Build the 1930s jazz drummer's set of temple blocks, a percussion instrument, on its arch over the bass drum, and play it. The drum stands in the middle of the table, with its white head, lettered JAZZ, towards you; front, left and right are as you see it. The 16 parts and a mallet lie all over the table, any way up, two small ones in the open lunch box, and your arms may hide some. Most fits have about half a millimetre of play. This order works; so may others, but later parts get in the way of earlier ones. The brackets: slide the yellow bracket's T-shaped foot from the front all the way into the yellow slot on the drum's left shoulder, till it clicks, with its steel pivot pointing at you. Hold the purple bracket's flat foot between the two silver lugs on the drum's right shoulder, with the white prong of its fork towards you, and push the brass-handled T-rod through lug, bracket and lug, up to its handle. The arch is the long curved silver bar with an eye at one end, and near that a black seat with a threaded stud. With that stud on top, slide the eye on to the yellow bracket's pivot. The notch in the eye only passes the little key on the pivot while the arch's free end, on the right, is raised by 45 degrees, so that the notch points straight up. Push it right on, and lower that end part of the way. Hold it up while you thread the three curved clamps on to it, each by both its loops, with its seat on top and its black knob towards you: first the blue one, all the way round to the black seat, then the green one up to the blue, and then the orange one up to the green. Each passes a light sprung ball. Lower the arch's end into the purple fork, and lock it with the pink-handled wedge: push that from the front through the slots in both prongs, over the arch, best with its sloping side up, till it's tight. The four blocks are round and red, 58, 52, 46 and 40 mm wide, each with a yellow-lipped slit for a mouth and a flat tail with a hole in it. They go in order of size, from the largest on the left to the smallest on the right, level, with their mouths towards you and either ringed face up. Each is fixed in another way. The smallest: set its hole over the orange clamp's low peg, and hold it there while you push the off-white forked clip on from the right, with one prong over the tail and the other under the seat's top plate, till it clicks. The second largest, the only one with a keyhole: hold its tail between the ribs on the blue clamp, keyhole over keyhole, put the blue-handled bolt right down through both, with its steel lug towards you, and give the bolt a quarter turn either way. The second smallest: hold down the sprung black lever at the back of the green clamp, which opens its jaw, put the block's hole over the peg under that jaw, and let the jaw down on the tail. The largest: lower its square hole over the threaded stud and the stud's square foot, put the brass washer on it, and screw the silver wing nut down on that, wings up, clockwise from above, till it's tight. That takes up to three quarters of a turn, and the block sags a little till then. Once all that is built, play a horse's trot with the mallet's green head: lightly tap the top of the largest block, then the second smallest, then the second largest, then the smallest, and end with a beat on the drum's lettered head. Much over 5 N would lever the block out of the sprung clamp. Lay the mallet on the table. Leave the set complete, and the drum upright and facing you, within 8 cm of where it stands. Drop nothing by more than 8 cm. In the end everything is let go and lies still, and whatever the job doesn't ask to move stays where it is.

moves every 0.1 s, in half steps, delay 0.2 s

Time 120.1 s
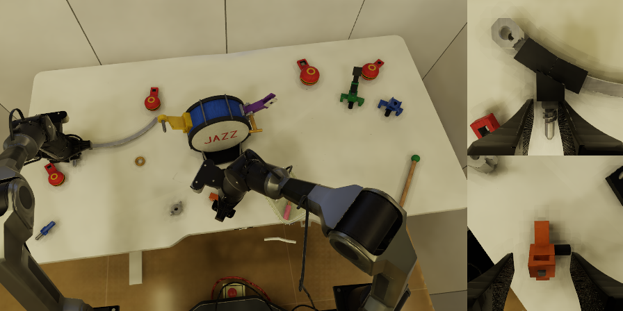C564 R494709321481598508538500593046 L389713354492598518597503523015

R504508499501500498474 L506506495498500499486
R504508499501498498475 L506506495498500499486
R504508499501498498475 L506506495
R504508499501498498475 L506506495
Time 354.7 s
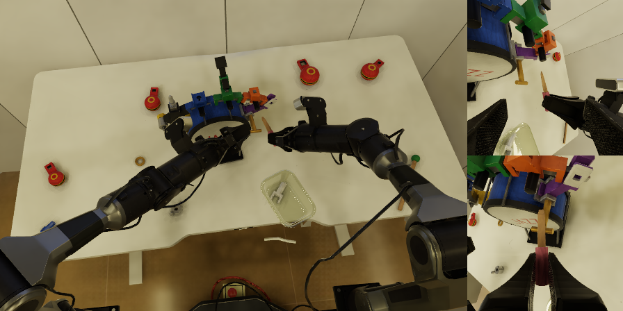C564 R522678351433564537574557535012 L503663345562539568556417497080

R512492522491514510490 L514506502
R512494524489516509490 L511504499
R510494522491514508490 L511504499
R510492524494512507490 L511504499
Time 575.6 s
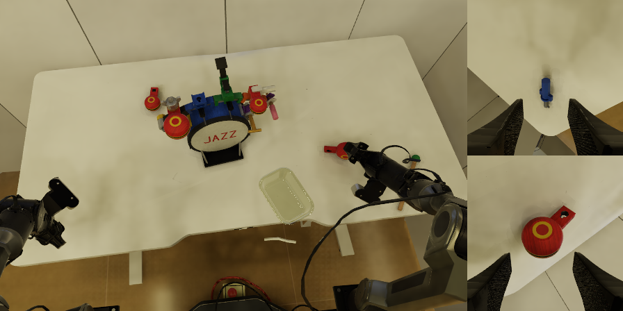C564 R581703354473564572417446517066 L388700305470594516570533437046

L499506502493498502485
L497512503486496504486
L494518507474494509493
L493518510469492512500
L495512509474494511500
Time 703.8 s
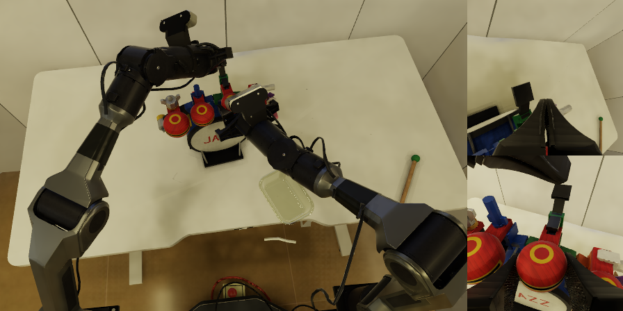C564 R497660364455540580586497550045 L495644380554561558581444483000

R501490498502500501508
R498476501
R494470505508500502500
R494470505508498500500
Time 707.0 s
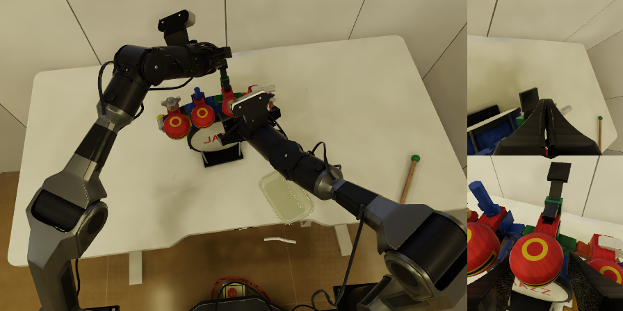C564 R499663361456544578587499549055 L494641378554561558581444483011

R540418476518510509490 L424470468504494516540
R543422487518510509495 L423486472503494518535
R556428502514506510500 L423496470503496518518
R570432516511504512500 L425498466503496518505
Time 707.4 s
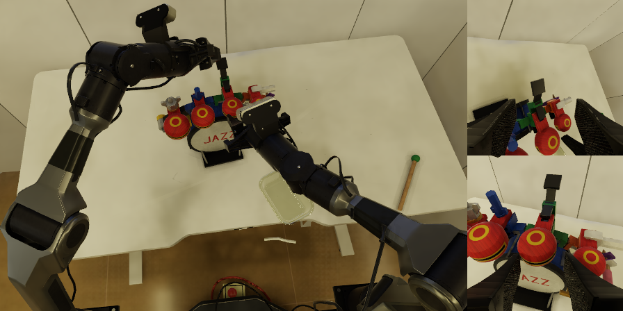C564 R504656355458540581589501545046 L483634372549563560584449485075

R579436523509502511500 L425498466503496520500
R581442515508498509500 L428498462503496520500
R581446507506496508500 L426502460503498520500
R582448503506496508500 L427506456503498520500
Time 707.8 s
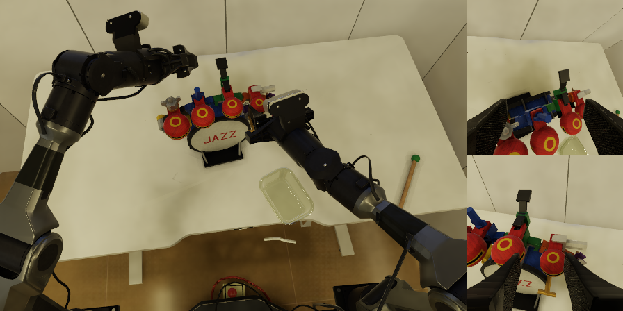C564 R517651358459538583591507542046 L470633366541567562589456488079

R556454502509496505500 L450506471502500513500
R554460495508498502500 L453508470502498513500
R564464487502500501500 L447510462502498515500
R578468481498500499500 L439512453501498517500
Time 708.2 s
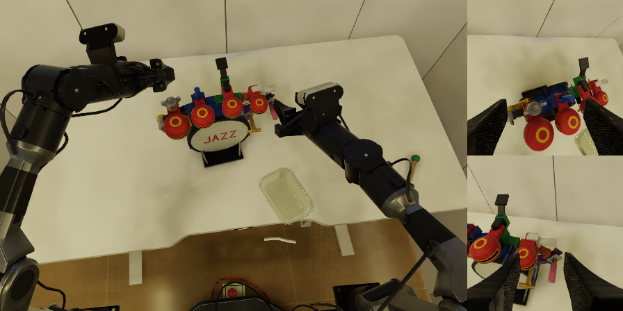C564 R529649359458538582591511541046 L460633359535569563592463489079

R580480475495502496500 L437512451503498518500
R578492468492504493500 L435516450503498520500
R576498466488506492500 L438518449503498520500
R552490478493504494500 L459512469502498513500
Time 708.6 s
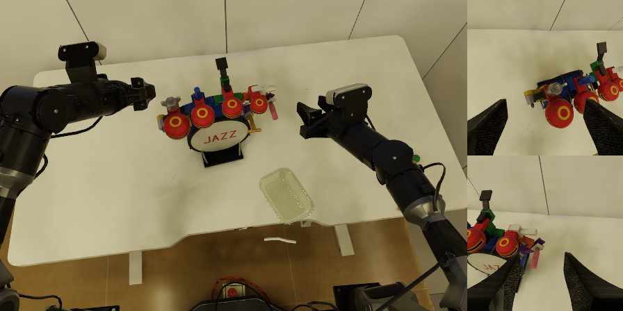C564 R542650355459544580591515539046 L449636349528572563595472491079

R551494475492506493500 L461514468502498513500
R559500469490510493500 L455518460502498515500
R571506462484514489500 L448524450501498517500
R549498475492510491500 L461514468502500513500
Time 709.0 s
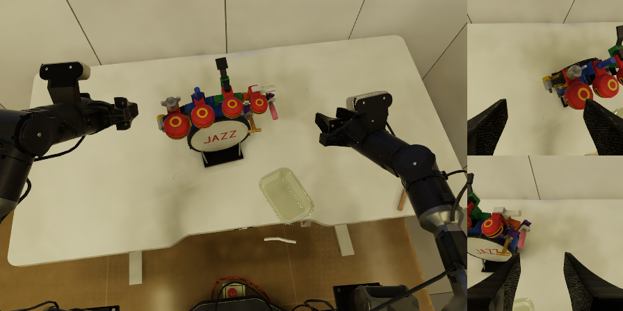C564 R551654350463553576593517533046 L442638341522575563597478492079

R548498472492510491500 L464518467502500513500
R555502468488512490500 L460524459501500513500
R565506463484516489500 L454530449500498515500
R566508459484518489500 L453534445499498516500
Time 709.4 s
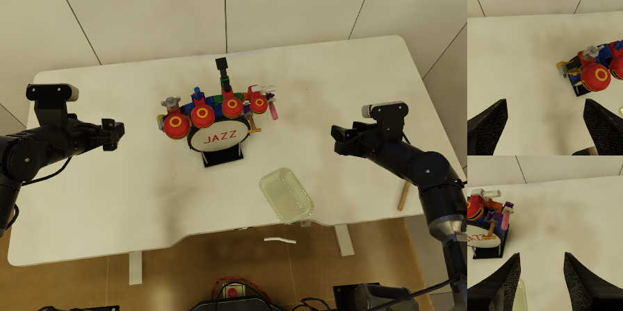C564 R560659345470563572595518524046 L435642333516576563599485493079

R565506456484520489500 L454536443499500518500
R562506458484520489500 L455538445499500518500
R563506454482522489500 L463534454499500516500
R567508449481524488500 L469530462501500513500
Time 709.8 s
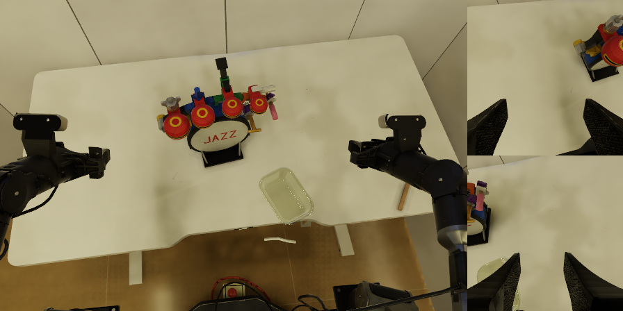C564 R570664337479573565598518511046 L427648322509578561600493495079

R558504456484520489500 L476520474501500511500
R561514468486520490500 L486510490502502507500
R567522478486520492500 L494502500
R563522485488518492500 L496498505
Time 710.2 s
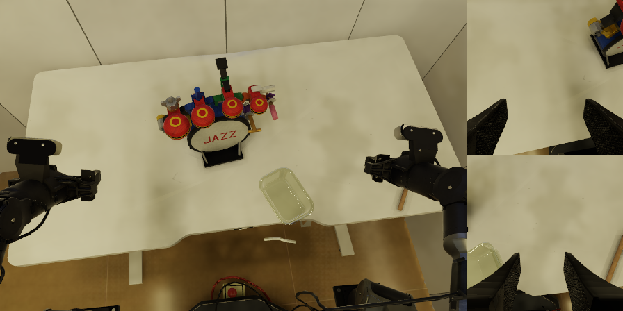C564 R579669329489582556599516496046 L424652316505580560600498495079

R564532495485516494500 L498498508
R565542506485516494500 L498498508
R569548512485518496500 L500498508
R554528514492512493500 L500498506
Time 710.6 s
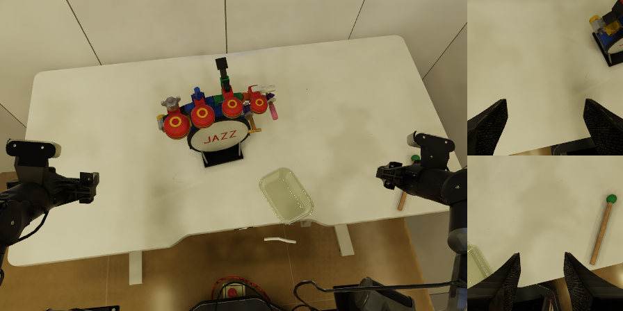C564 R588677326494588547598515484046 L423652316504580561600499495079

R558528517494512492500 L500498506
R565534519492514493500 L500498506
R575542520490516493500 L500498506
R561524520494512492500 L500498508
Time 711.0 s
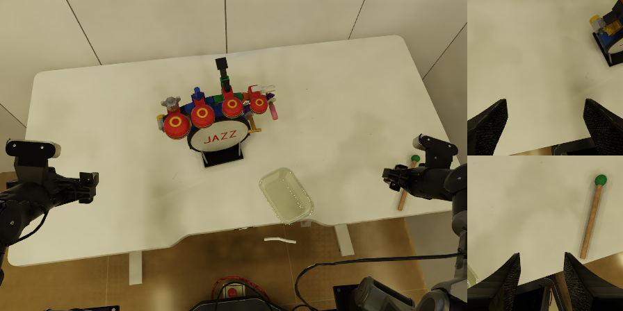C564 R595686327496592538596515475046 L423652316504579561600499495079

R562518522495512490500 L500498508
R566518525496512491500 L500498506
R568520526496512491500 L500498506
R563514527496510491500 L500498506
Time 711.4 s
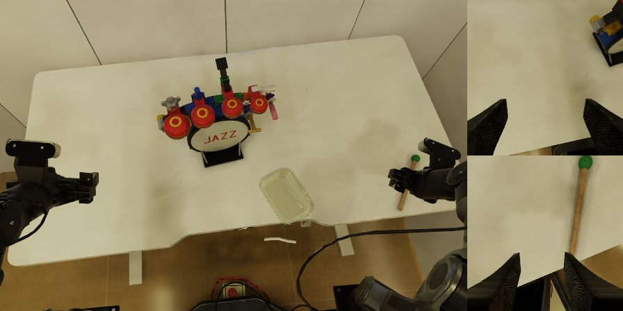C564 R602695326497596529593514466046 L423652316504579561600499495079

R555506526499506489500 L500498508
R549502525501506490500 L500498506
R543498523503504490500 L500500506
R541494522503504490500 L500500506
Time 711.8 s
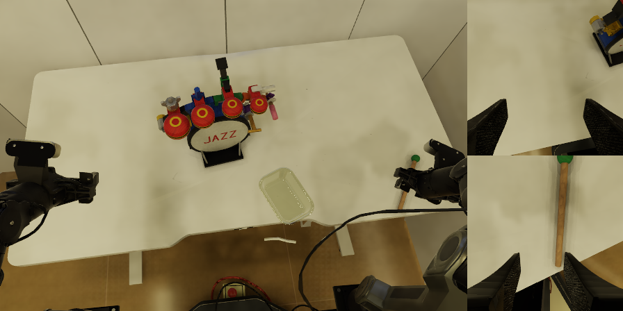C564 R607700327497597523591512460046 L423652316504579561600499495079

R539492524503502488500 L500500506
R539492524503502488500 L501500504
R539492524505502489500 L501500504
R539490524505502489500 L501500504
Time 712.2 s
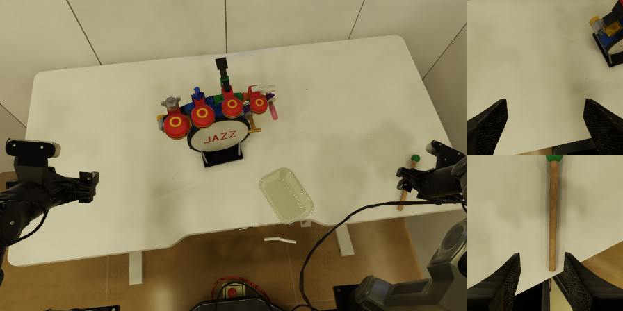C564 R610703327498598520590511457046 L423652316504579561600499495079

R535486523505500489500 L501500504
R531482522507500490500 L501500504
R527480520507498490500 L501500504
R527480520507498490500 L499500504
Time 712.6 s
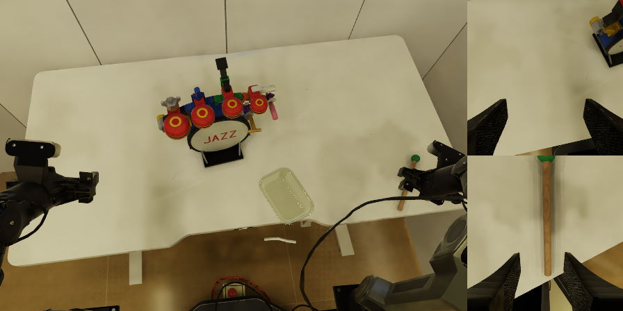C564 R611704327498598519589510456046 L423652316504579561600499495079

R525480522507498490500 L499500504
R525480522507498490500 L499500504
R525480522507498490500 L501500504
R525478522509498490500 L501500504
R525478522509498490500 L499500504
R520484516507498492500
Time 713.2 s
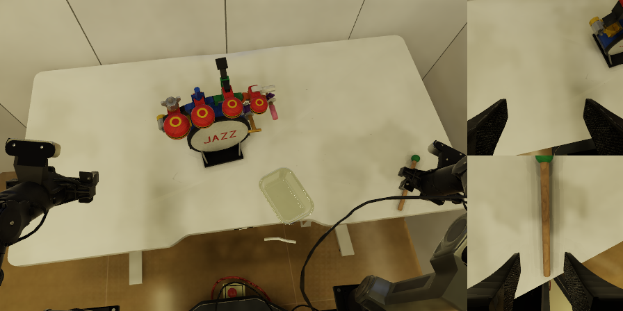C564 R612704328499598520589510456046 L423652316504579561600499495079

R517486513507498492500
R517486513507498492500
R517486513506498493500
R515486513504498493500
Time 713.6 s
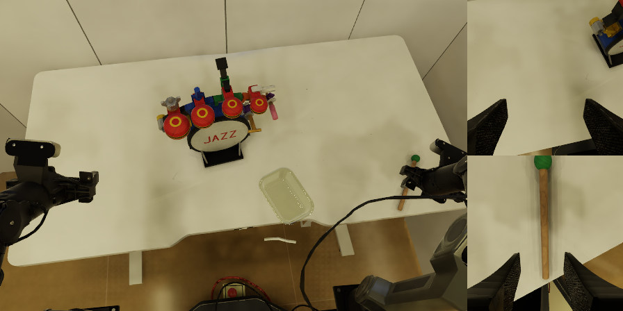C564 R613704329499598520589510456046 L423652316504579561600499494079

R515486513504498493500
R513486512504498493500
R513486512504498493500
R513486512506498493500
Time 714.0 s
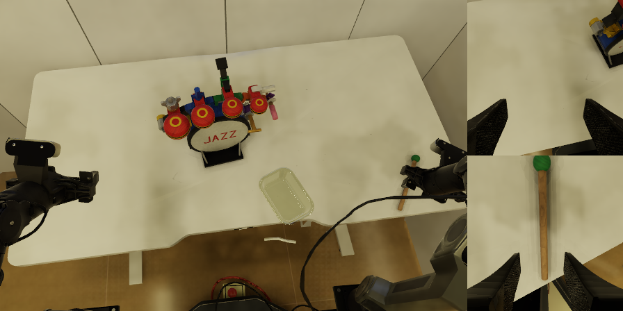C564 R613704329500598520589509456046 L423652316504579562600499494079

R513486512506498493500
R513486512506498493500
R513486512506498493500
R513486512506498493500
R513486512506498493500
R513486512504498493500
R513486512504498493500
R511486512506498495500
R509488511506498495500
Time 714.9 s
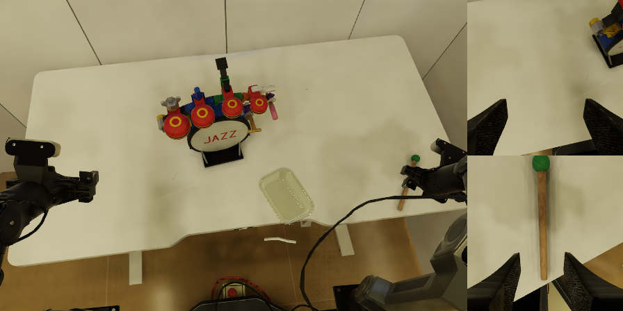C564 R613703329500598520589509456046 L423652316504579562600499494079

R509488511506498495500
R509500513504498495474
R508510515506498495474
R507530519506498495487
R503544520503498497500
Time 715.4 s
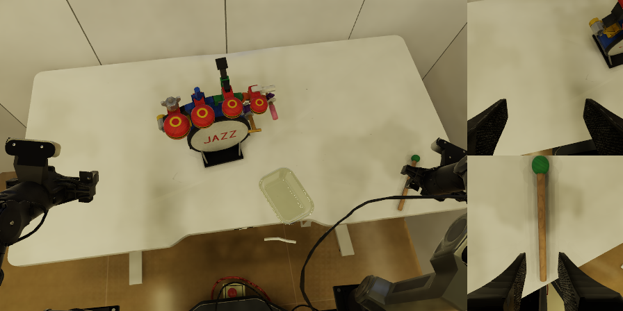C564 R614704329502598521589508456021 L423652316504579562600499494079

R500538515
R498532514
R498528514
R499522512
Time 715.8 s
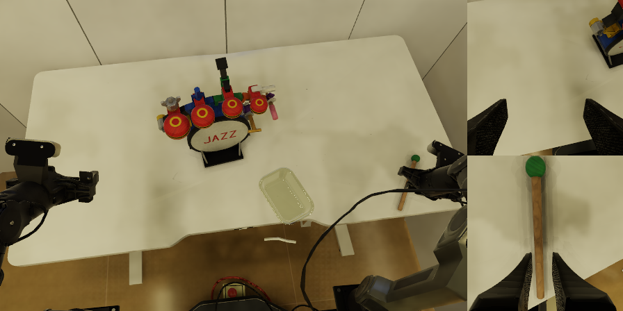C564 R615710331502598522589508455021 L423652316504579562600499494079

R497520510
R497518510
R497518510
R497518510
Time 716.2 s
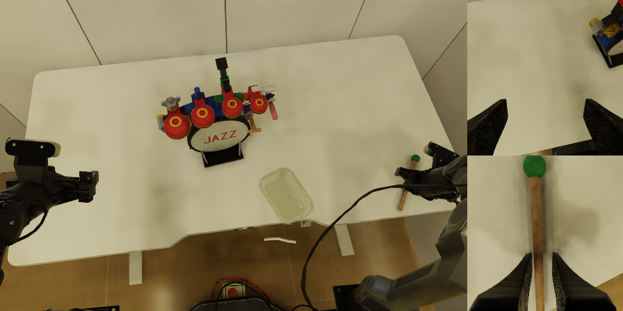C564 R615714332502598522589508455021 L423652316504579562600499494079

R497516510
R497516510
R498516508
R496516507
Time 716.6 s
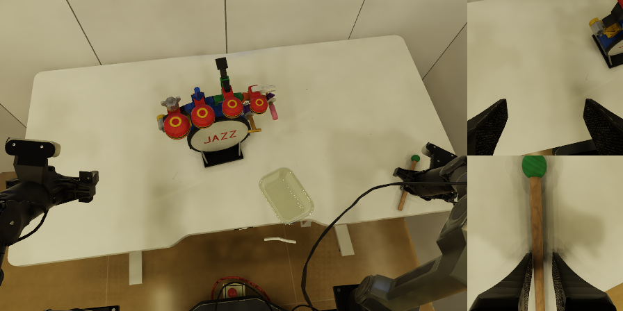C564 R615715333503597523589508455021 L423652316504579562600499494079

R496516505
R496516505501496498480
R496516505501496498480
R491514502500496500492
